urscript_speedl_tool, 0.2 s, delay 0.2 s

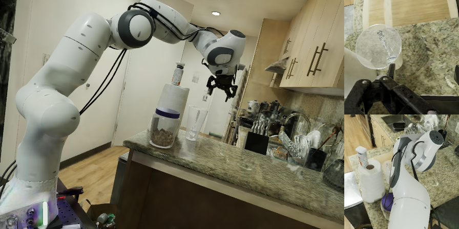R 260 77 1148, 11 81 58, 91 15 -38, 81. Camera 352, 4 19 98, 97 -23 0

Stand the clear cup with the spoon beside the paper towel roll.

speedl(in_tool([0.001, -0.001, -0.001, -0.01, 0.01, -0.02]), a=5)
rq_move(1)
